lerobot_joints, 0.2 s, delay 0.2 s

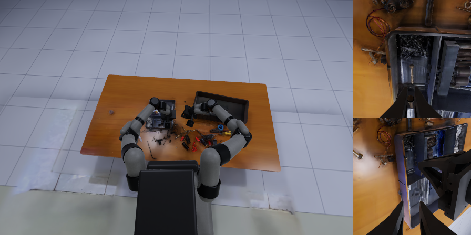R joints -49 41 -54 -84 -46 -50 -27, 469 -51 143, 9 61 -78, 10 78 62, 16. L joints -42 17 -41 -70 -60 -62 -70, 484 43 63, 1 -8 -100, 4 100 -8, 6. Camera -160 -28 1261, 48 2 -87, -1 -100 -2
{"right_j1.pos": -49.1, "right_j2.pos": 41.2, "right_j3.pos": -54.0, "right_j4.pos": -83.7, "right_j5.pos": -46.3, "right_j6.pos": -50.3, "right_j7.pos": -27.5, "right_grip.pos": 17, "left_j1.pos": -42.0, "left_j2.pos": 16.7, "left_j3.pos": -41.3, "left_j4.pos": -70.0, "left_j5.pos": -60.3, "left_j6.pos": -61.5, "left_j7.pos": -69.8, "left_grip.pos": 7}

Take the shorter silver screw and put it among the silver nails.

{"right_j1.pos": -51.5, "right_j2.pos": 41.3, "right_j3.pos": -55.0, "right_j4.pos": -82.5, "right_j5.pos": -44.4, "right_j6.pos": -51.3, "right_j7.pos": -31.8, "right_grip.pos": 19, "left_j1.pos": -42.7, "left_j2.pos": 12.7, "left_j3.pos": -41.5, "left_j4.pos": -64.6, "left_j5.pos": -63.3, "left_j6.pos": -63.0, "left_j7.pos": -71.5, "left_grip.pos": 0}
